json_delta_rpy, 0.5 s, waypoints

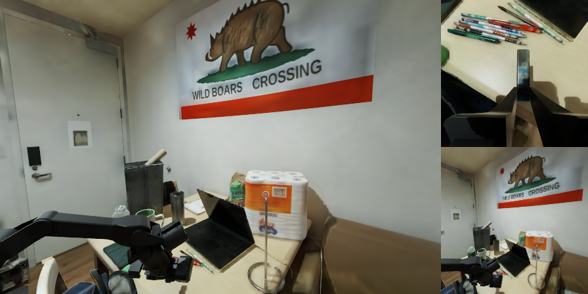R 508 -144 90, 44 25 -86, 55 -84 4, 14. Camera 233 -622 558, 74 66 -10, 67 -75 -1

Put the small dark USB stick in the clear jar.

{"arm": {"position": {"x": 9.3, "y": 156.7, "z": 108.4}, "rotation": {"roll": -19.0, "pitch": -12.5, "yaw": 29.2}, "grip": 0.00}}
